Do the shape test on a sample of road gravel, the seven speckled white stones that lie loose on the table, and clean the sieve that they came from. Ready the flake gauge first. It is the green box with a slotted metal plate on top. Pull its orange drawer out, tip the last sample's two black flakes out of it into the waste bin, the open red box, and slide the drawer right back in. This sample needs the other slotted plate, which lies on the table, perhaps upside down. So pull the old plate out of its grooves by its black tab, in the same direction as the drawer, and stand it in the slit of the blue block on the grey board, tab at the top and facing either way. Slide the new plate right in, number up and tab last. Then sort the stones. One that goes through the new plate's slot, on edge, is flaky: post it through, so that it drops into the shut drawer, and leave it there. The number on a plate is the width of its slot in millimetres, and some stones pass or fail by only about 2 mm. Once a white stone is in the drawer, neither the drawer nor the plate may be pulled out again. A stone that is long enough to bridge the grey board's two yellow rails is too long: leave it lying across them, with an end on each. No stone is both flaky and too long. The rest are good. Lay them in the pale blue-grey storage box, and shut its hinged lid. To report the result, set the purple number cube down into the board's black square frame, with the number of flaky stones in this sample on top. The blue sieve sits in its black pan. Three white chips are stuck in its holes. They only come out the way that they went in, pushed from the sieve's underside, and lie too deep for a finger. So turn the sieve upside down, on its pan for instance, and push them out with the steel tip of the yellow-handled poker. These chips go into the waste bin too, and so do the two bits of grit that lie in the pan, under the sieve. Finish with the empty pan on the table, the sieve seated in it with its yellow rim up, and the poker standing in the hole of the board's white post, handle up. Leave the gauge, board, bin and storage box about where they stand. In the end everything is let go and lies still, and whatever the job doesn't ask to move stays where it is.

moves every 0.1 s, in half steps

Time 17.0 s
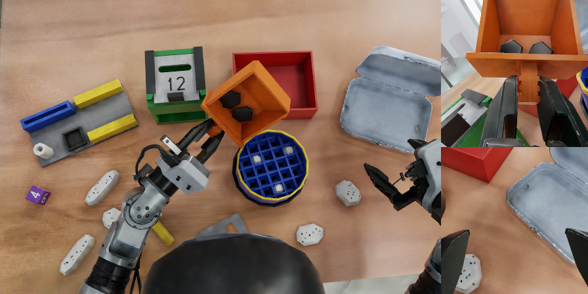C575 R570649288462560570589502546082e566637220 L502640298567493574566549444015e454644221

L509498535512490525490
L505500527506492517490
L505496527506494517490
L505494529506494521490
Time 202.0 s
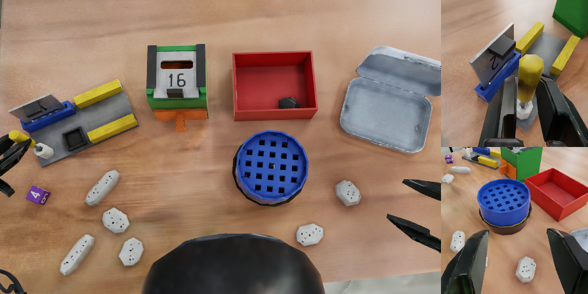C575 R561628266419535547552504585049e584599202 L421648293546546576585500448016e430622222

L502508500
L502508500
L500510500
L500508500
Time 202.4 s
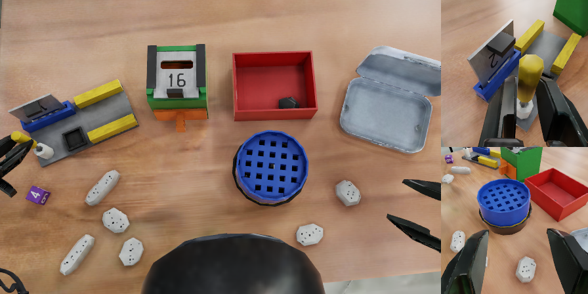C575 R561628266419535547552504585049e584599202 L421649293546546576585500448016e431622222

L500508500
L500508500
L500508500
L500508500
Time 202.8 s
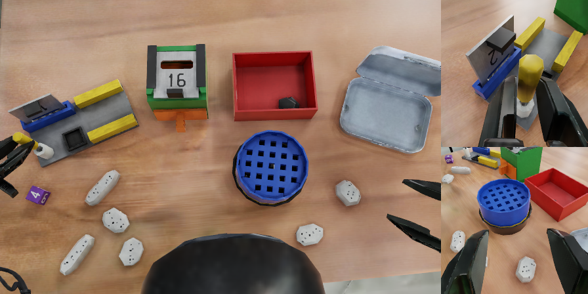C575 R561628266419535547552504585049e584599202 L421650293546546576585500448016e431623223

L502508500
L500506500
hold
hold
